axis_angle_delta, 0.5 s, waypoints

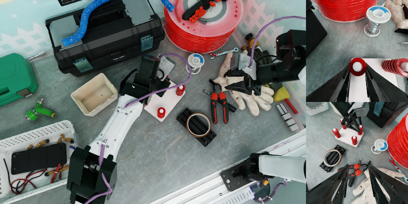R 294 -331 161, 40 56 -73, 81 -58 0, 45. L 434 -161 52, 33 -60 -73, -87 -49 1, 30. Camera 142 11 753, 29 -13 -95, -39 -92 0

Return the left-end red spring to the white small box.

right position: 0.0 0.0 0.0; rotation: 0.68 0.51 -0.53 0.1; gripper: 4.6
left position: 0.7 0.7 4.7; rotation: -0.54 -0.81 0.23 1.5; gripper: 1.7
